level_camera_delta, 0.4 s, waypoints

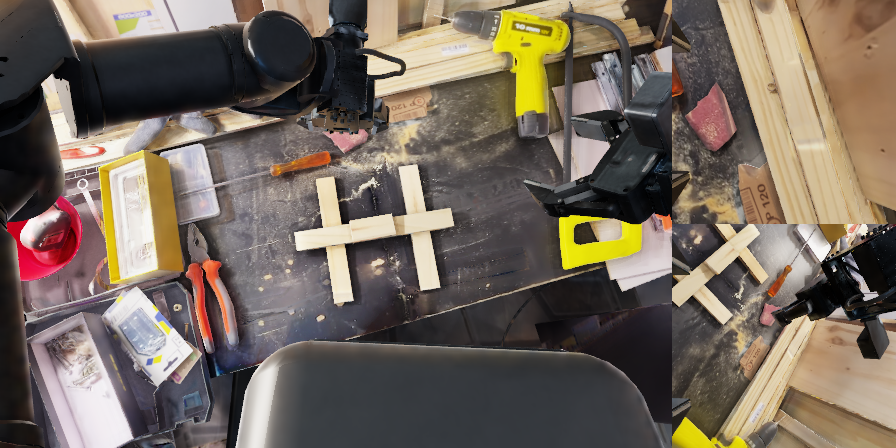R 244 601 197, -55 71 44, 62 0 78, 87. L 10 764 301, 0 99 11, 100 0 -6, 85. Camera 836, 0 98 19, 100 0 0

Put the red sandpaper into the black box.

R500500500500500500501 L504570508495500501501
